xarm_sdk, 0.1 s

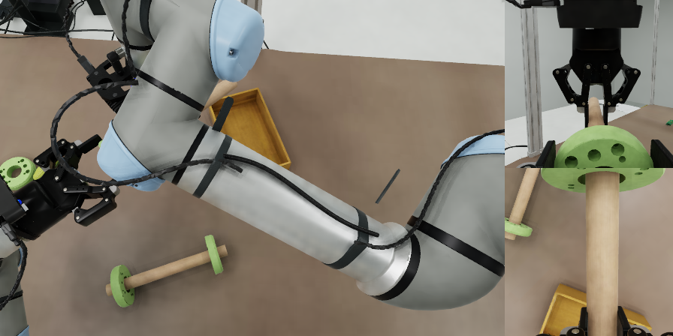R 540 103 309, 0 0 -100, 72 70 0, 27. L 452 193 330, 70 -72 0, -72 -70 0, 85. Camera 227 -29 834, 39 -2 -92, 4 -100 4
right.set_servo_cartesian([540.4, 103.0, 309.2, 179.9, 0.1, 134.3])
right.set_gripper_position(260)
left.set_servo_cartesian([451.8, 192.6, 330.2, -59.4, -89.8, -166.3])
left.set_gripper_position(821)

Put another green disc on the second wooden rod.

right.set_servo_cartesian([540.4, 103.2, 309.3, 179.9, 0.1, 134.3])
right.set_gripper_position(75)
left.set_servo_cartesian([462.5, 182.6, 330.2, -42.7, -89.9, -183.0])
left.set_gripper_position(604)
